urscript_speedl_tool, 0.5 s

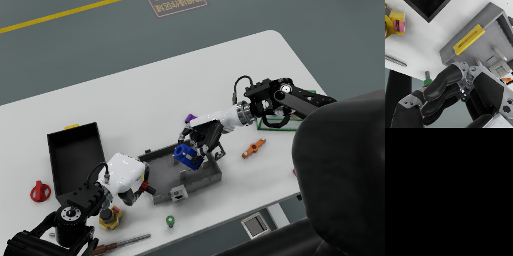R -12 785 453, -73 3 -69, -62 39 68, 40, tips -68 109 188, -75 172 205, -73 119 151, -92 124 140, -112 129 130. L -121 864 412, 49 87 2, 37 -22 90, 26, tips 49 114 185, 52 177 195, 53 126 143, 74 131 135, 94 134 126. Camera 968, 0 83 56, 100 0 0

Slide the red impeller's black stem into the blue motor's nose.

speedl(in_tool([0.007, 0.007, -0.012, -0.01, 0.24, 0.24]), a=5) # right
rq_move(255) # right
set_thumb([0.000, 0.000, 0.000]) # right
set_index([0.000, 0.000, 0.000]) # right
set_middle([0.000, 0.000, 0.000]) # right
set_ring([0.000, 0.000, 0.000]) # right
set_little([0.000, 0.000, 0.000]) # right
speedl(in_tool([-0.044, 0.077, -0.069, -0.02, 0.12, 0.18]), a=5) # left
rq_move(255) # left
set_thumb([0.000, 0.000, 0.000]) # left
set_index([0.000, 0.000, 0.000]) # left
set_middle([0.000, 0.000, 0.000]) # left
set_ring([0.000, 0.000, 0.000]) # left
set_little([0.000, 0.000, 0.000]) # left
